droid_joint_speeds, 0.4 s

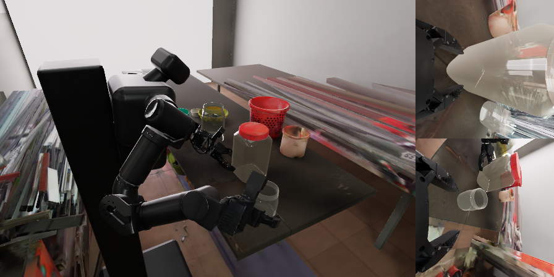R joints 35 -7 -58 -138 -5 40 74, 265 -436 139, 75 31 -58, 38 -92 -1, 103. L joints 4 20 -32 -124 7 44 -11, 407 -49 29, 59 -63 -50, -73 -69 0, 91. Camera -174 -873 762, 38 78 -50, 90 -43 1

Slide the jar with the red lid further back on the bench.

[0.00, 0.00, 0.00, 0.00, 0.00, 0.00, 0.00, 0.00, -0.19, -0.09, -0.06, 0.16, 0.00, 0.04, -0.05, 0.13]
